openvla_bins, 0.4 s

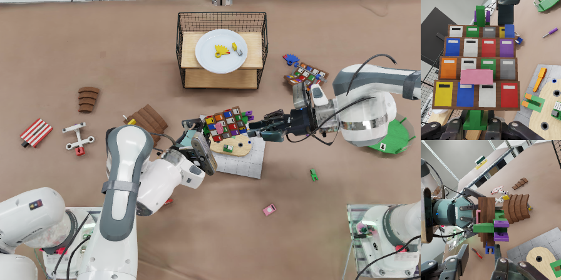R 122 -29 852, -91 14 39, 25 -56 79, 35. L -9 -46 908, 47 -60 65, 38 80 46, 22. Camera 1065, -3 -32 -95

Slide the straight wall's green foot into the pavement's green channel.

124 129 130 128 128 128 109 129 128 128 128 128 128 0
